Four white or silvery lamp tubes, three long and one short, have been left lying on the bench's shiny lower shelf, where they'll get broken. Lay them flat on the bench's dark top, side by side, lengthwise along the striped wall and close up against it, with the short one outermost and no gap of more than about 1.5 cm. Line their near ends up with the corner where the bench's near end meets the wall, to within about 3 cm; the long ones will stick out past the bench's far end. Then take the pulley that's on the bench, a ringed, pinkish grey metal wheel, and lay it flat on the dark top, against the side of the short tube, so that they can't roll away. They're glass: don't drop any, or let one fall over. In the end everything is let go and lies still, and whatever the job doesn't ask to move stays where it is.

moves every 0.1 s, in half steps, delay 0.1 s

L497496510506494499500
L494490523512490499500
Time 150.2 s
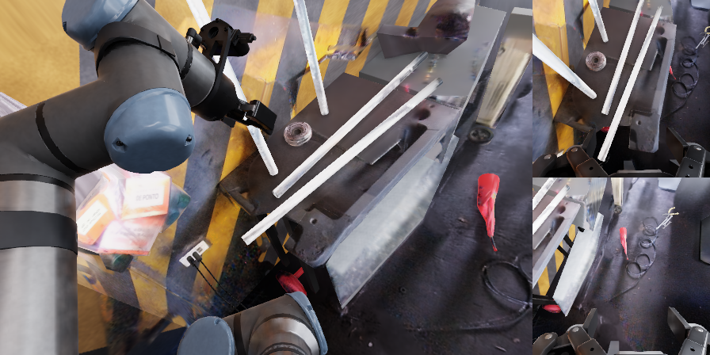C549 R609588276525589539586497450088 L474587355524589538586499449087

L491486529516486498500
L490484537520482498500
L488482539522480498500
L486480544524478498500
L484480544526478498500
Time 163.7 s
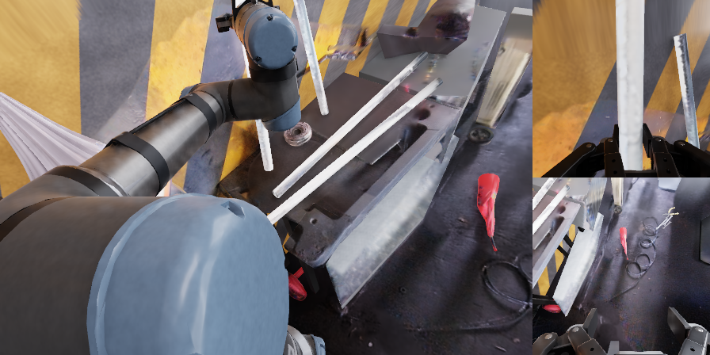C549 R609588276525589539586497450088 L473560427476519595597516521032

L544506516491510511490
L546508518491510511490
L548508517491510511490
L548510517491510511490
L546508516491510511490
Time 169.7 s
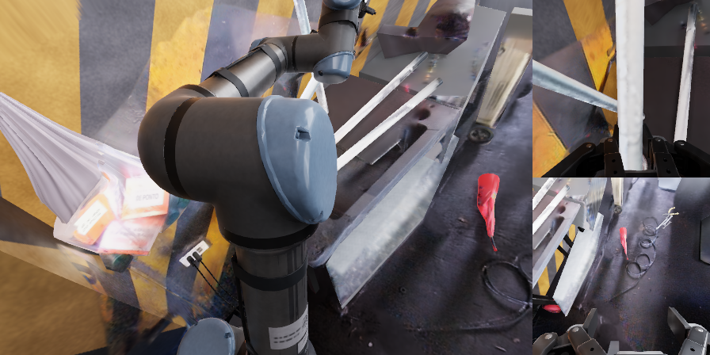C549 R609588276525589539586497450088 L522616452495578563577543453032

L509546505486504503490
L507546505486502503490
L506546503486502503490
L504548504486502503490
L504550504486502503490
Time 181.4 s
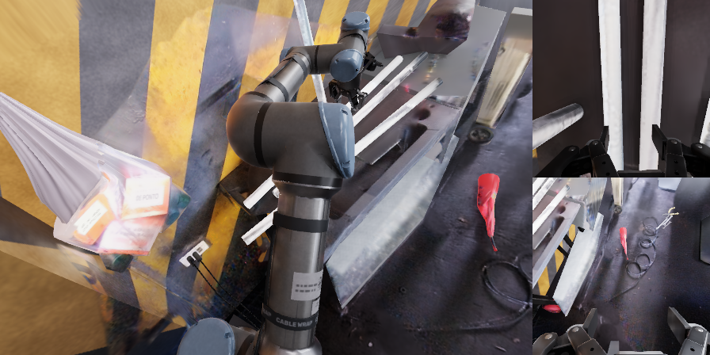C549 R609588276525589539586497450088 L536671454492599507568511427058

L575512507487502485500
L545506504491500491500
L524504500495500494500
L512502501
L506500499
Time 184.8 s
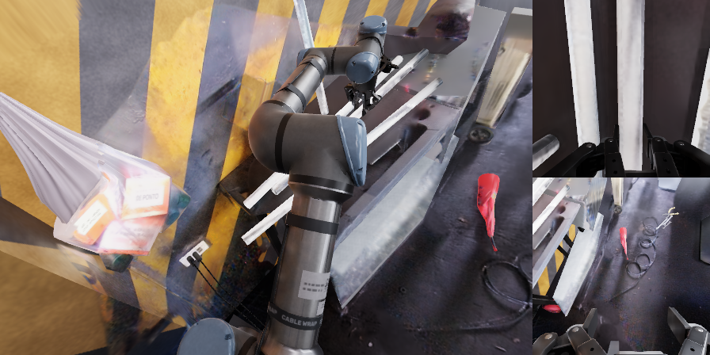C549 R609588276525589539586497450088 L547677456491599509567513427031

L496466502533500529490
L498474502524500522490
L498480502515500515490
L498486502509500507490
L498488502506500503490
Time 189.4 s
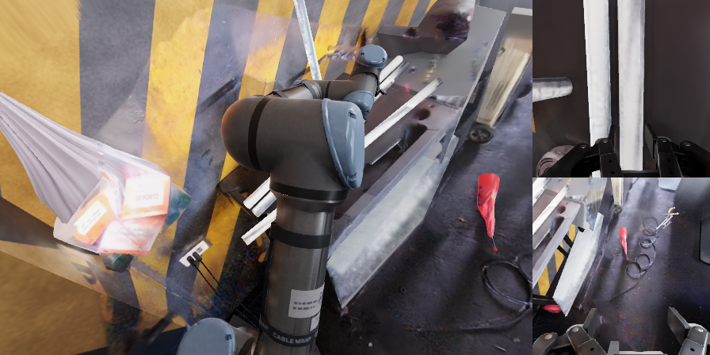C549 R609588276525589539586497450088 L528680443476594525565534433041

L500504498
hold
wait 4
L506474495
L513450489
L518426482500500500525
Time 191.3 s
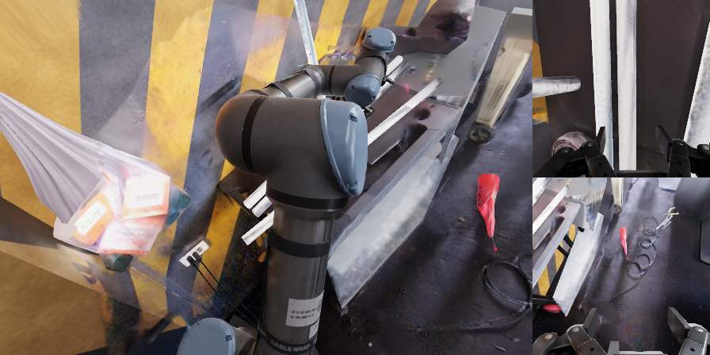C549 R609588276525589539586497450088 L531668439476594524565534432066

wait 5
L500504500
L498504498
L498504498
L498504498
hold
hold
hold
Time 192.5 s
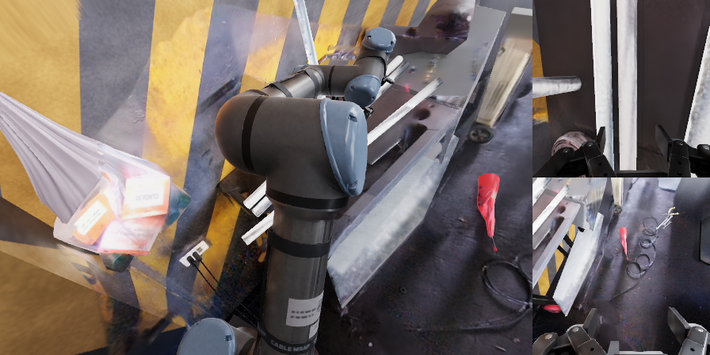C549 R609588276525589539586497450088 L531668439476594524565534432066

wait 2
L503504486496502496500
L503514447485508487500
L506522395469514475500
L510522350458520464500
L511518326454520458500
L513512344458518462500
L511504384471512473500
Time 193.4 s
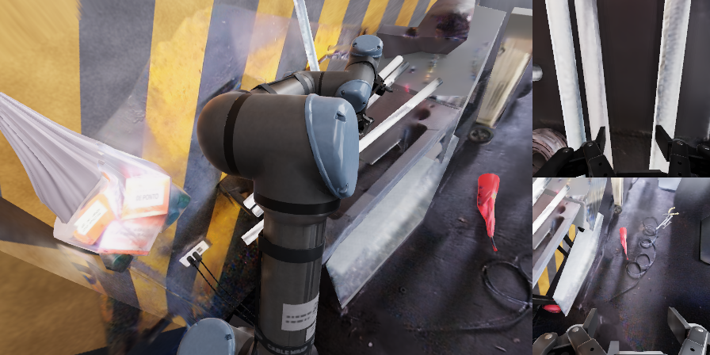C549 R609588276525589539586497450088 L531672424490599510563514424066

L507500429482508482500
L504496461491504491500
L502496482495502494500
L501494492
L502494496
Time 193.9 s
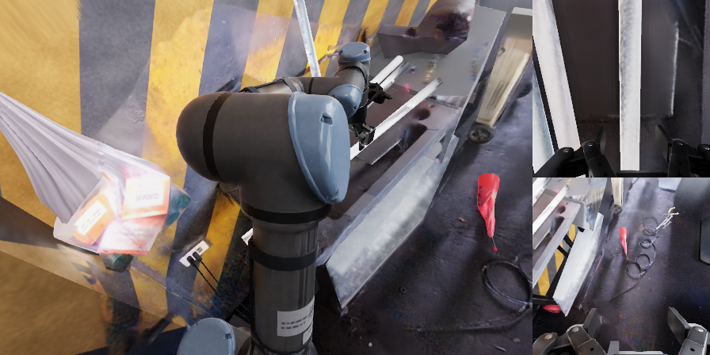C549 R609588276525589539586497450088 L532673413499600500561500420066

L500494498
L500496500
hold
hold
hold
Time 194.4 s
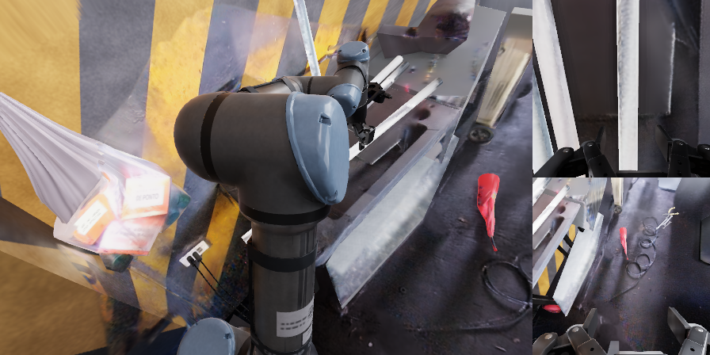C549 R609588276525589539586497450088 L533673412500600500560500420066

hold
L500512502
L500524502
L500534502
L500544500
L500548500
L500548498
L500540498
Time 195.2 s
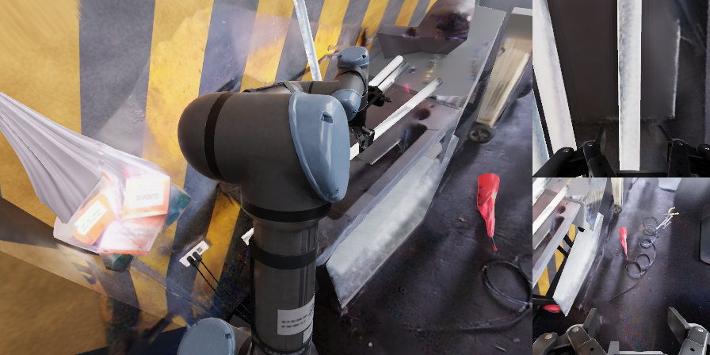C549 R609588276525589539586497450088 L533676412500600500560500420066

L500532498
L500526498
L500518498500500500460
L500512498500500500460
L500508500500500500460
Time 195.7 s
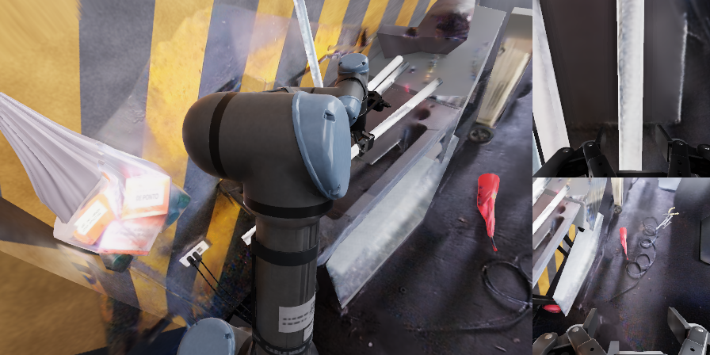C549 R609588276525589539586497450088 L533680412500600500560500420066

L500504500
L500502500500500500460
L500500500500500500460
L500498500500500500469
L500496498500500500469
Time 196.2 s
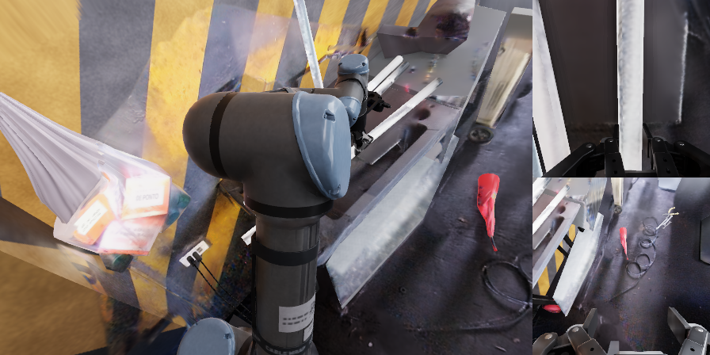C549 R609588276525589539586497450088 L533681412500600500560500420031

L500482500504500504469
L500470500509500509490
L498462500520500516490
L498458502528500521490
L498460502535500527490
L498460504539500530490
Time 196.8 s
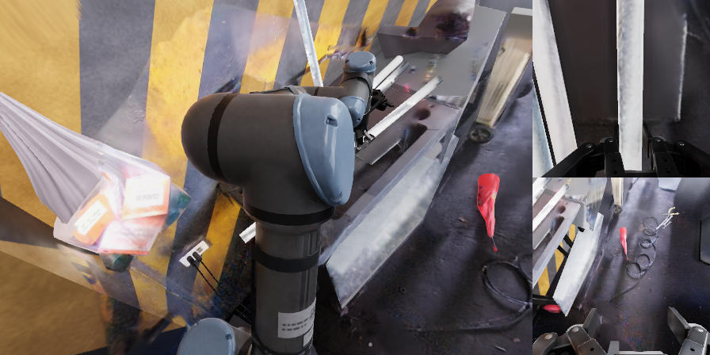C549 R609588276525589539586497450088 L532677412494600507560509421031

L498466504539500528490
L500470504535500525490
L500478502526500518490
L500484502517500510490
L500490500509500507490
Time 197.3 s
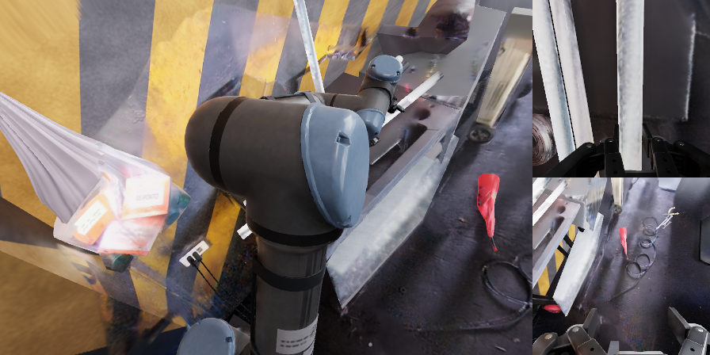C549 R609588276525589539586497450088 L532673413481595524557531424031

L500492500
L500494500
L502496500
hold
hold
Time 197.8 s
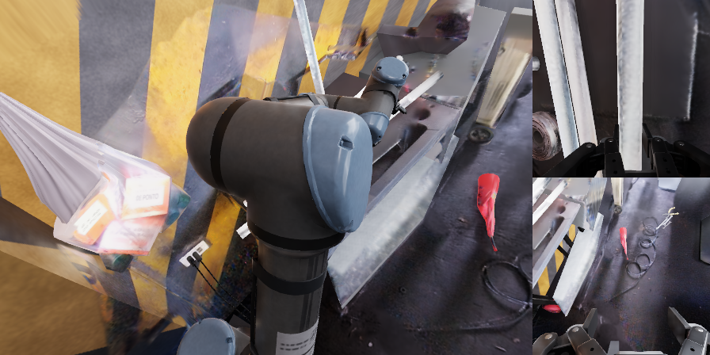C549 R609588276525589539586497450088 L532672413479594527557534425031

hold
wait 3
L506502516500498498490
L519504552500492498490
L535508597500486498490
L547518634500480500490
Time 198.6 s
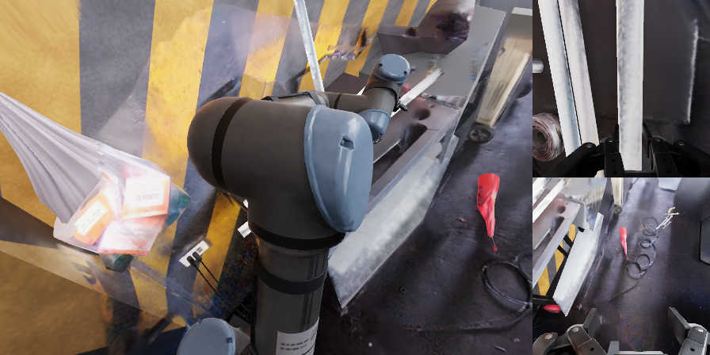C549 R609588276525589539586497450088 L533671415479594527557534426031

L550522646500478500490
L542522629500480500490
L527520590500486502490
L515516555500492502490
L507512527
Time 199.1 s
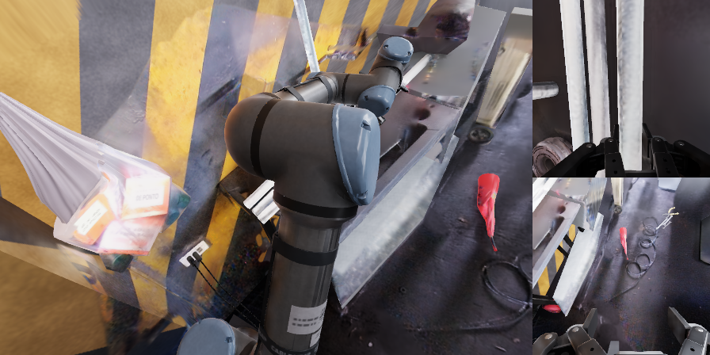C549 R609588276525589539586497450088 L540673434477594525564534432031

L501510514
L499508506
L498508502
L498506500
L498504500
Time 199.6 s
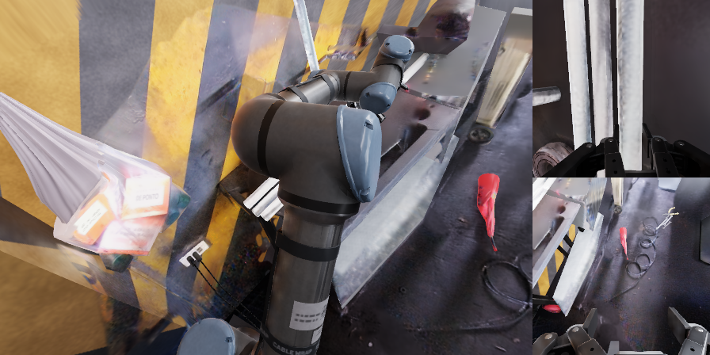C549 R609588276525589539586497450088 L541674436476594525565535432031

hold
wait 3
L498510502
L494522505
L491532509
L491536509
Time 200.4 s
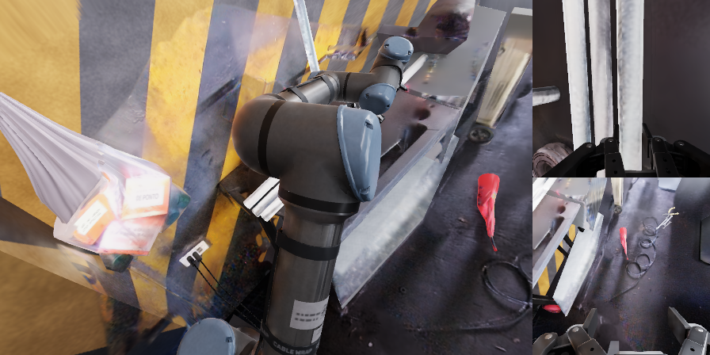C549 R609588276525589539586497450088 L540675437476594525565535432031

L493532507
L496526504
L498520502
L500516500
L500512500500500498514
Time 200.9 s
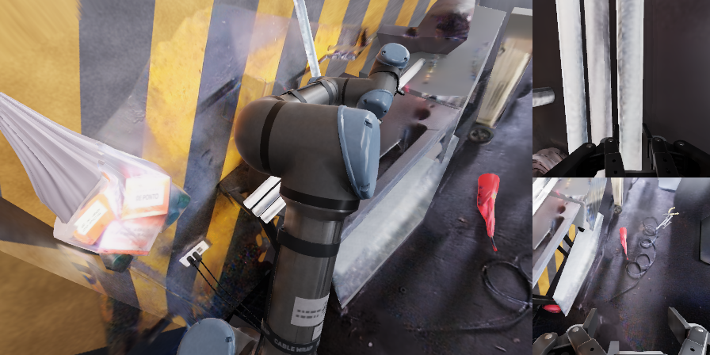C549 R609588276525589539586497450088 L539679438476594525565535432031

L500508500500500498510
L502506500500500498510
L502504500500500500510
L502502500500500500509
hold
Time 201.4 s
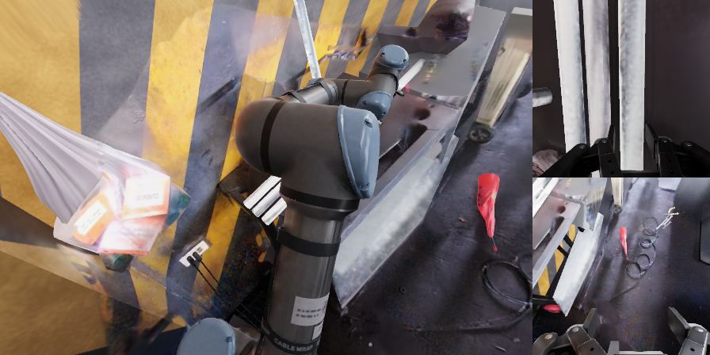C549 R609588276525589539586497450088 L539680438476594525565534433042

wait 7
L505476493
L511452487
L518428480500500500540
L522408478500500500540
L518424480500500500540
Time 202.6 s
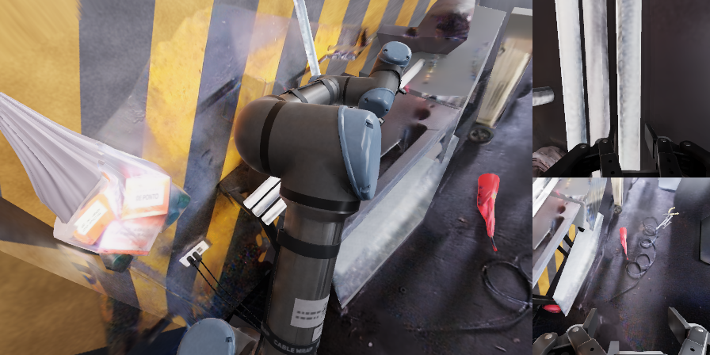C549 R609588276525589539586497450088 L540677436476594524565534432041

L513444487500500500540
L507466491500500500535
L504480496500500500521
L502488498500500500507
L502490500500500498506
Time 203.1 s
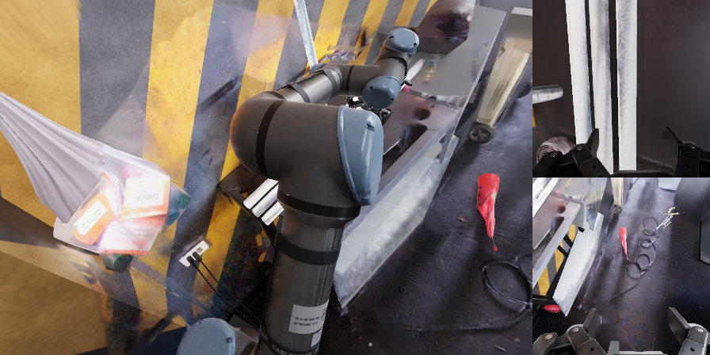C549 R609588276525589539586497450088 L542669434476594524565534432083

L500492500
L500496500
hold
hold
hold
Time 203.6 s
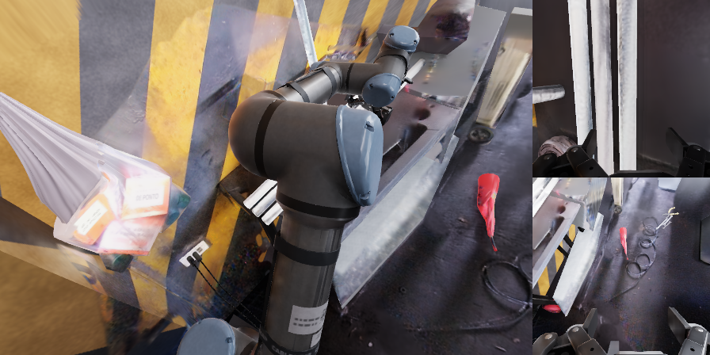C549 R609588276525589539586497450088 L542668434476594524565534432087

hold
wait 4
L495488509510496497500
L488474517517490492500
L479454528529484487500
L472436539538480482500
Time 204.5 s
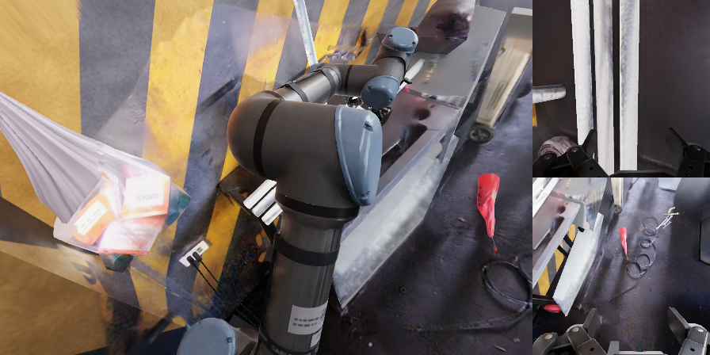C549 R609588276525589539586497450088 L542668435477594526567535434087

L466424543546476477500
L464418548550474475500
L462414548552472475500
L461414550552472473500
L461412550552472473500
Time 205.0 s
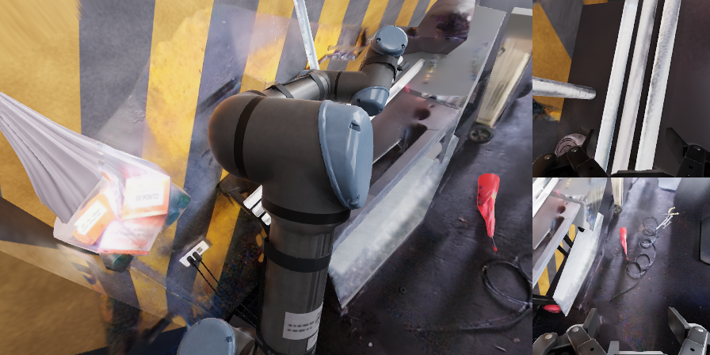C549 R609588276525589539586497450088 L537657442483588545578540452087

L459412550552472473500
L458412548552472473500
L458412548554472475500
L458412548554472475500
L458410548554472475500
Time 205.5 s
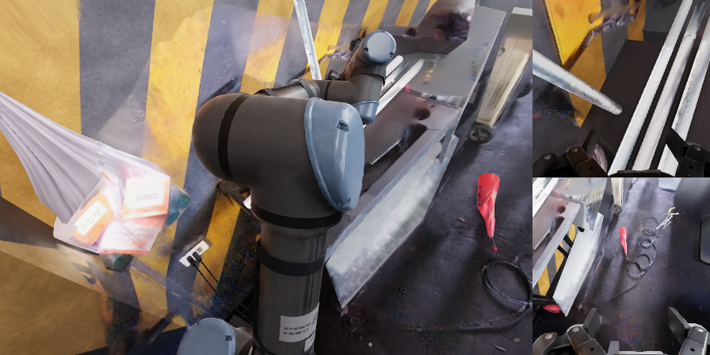C549 R609588276525589539586497450088 L531645449486575565589538474087

L458410548552472473500
L458410548552472473500
L458412548552472473500
L458416548552472473500
L458418548552472473500
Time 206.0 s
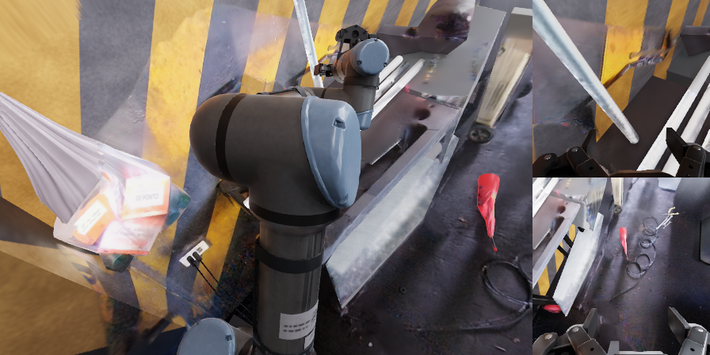C549 R609588276525589539586497450088 L525631457485556581595530497087

L458418548552472473500
L458414548554472473500
L458416548552472475500
L458416548552472475500
L458416546552472475500
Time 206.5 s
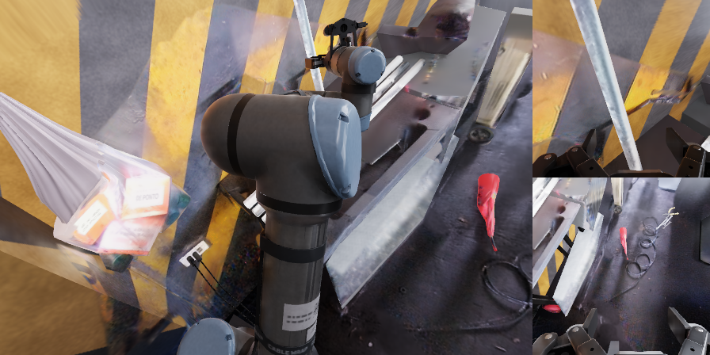C549 R609588276525589539586497450088 L519618464478535591597514518087

L462424542548474475500
L465430537544476478500
L475450529533484483500
L484468518521490488500
L491484511511494493500
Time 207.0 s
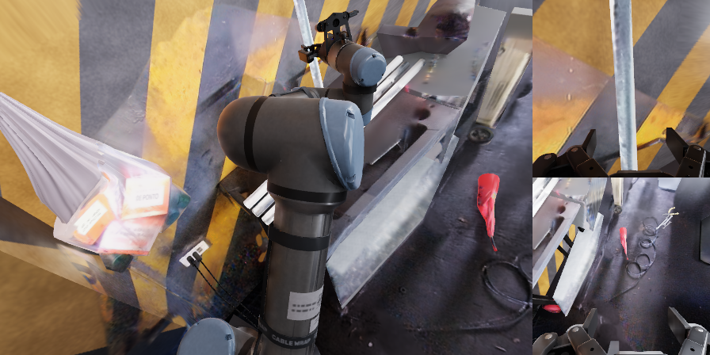C549 R609588276525589539586497450088 L514607470470516594595497531087

L495494507506496497500
L496498504
hold
hold
hold
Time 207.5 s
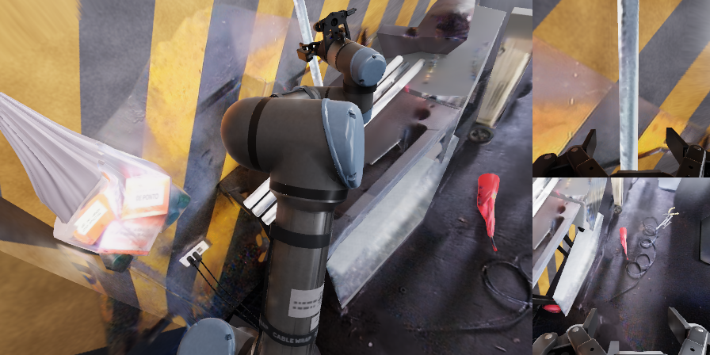C549 R609588276525589539586497450088 L513606471468513594594494533087

hold
hold
hold
L497502510500502500478
L494504521500502500478
L491506533500502500478
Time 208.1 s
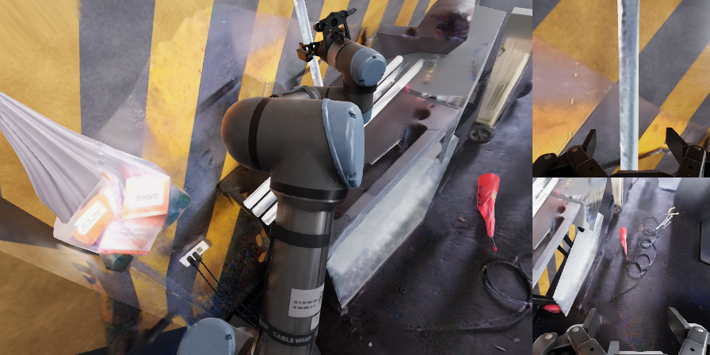C549 R609588276525589539586497450088 L513606471468513594594494533087

L488506539
L489506535500500500490
L490506537
L488506539
L488506543
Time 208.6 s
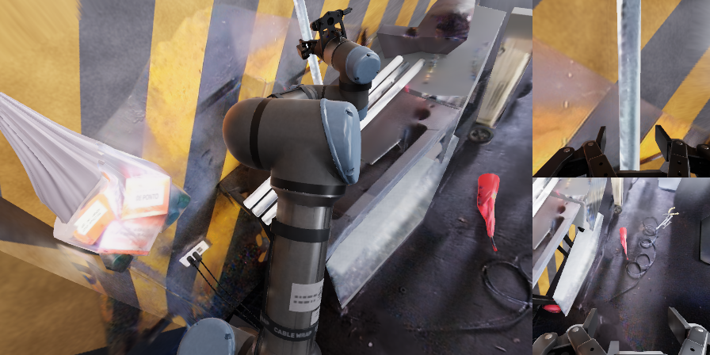C549 R609588276525589539586497450088 L511606476468513594594494533065

L486506546
L488504537
L493504527500500500460
L496502517500500500460
L497502508500500500460
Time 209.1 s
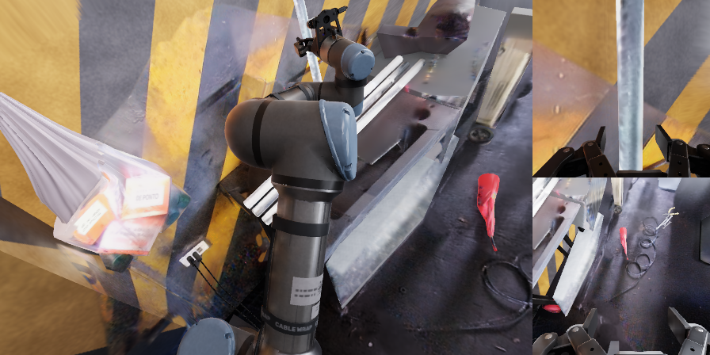C549 R609588276525589539586497450088 L509607482468513594594494533066

L498502504
L500500502500500500460
L500500502500500500460
L500500502500500500468
L500500500500500500468
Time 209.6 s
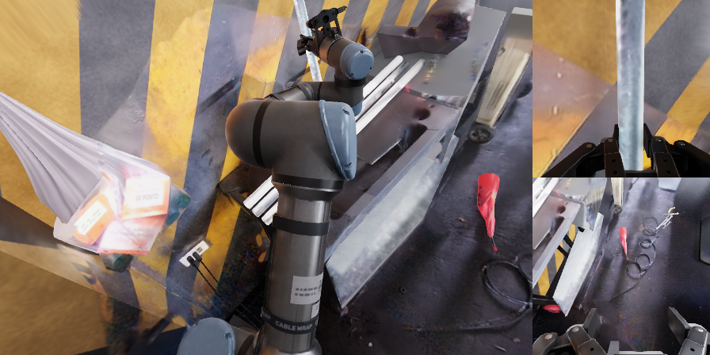C549 R609588276525589539586497450088 L509607483468513594594494533032

L500500500500500500468
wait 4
L505480493498502500490
L513460487
L520428476493510511490
L527400467488518519490
L538398456483524530490
L545404445479528534490
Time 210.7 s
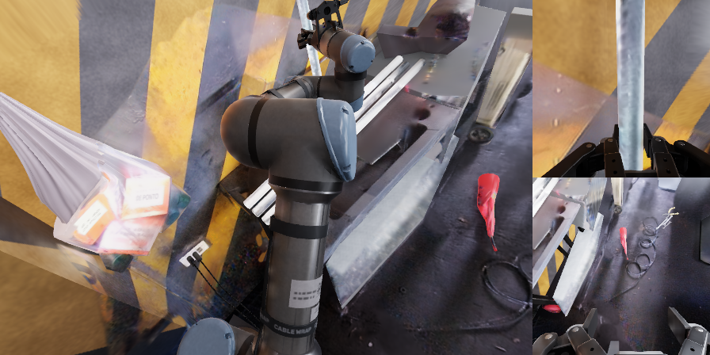C549 R609588276525589539586497450088 L511601481471514594595498530032

L540430452483524530490
L532452461488518521490
L521470472491512515490
L514480481495508509490
L511486487497504506490
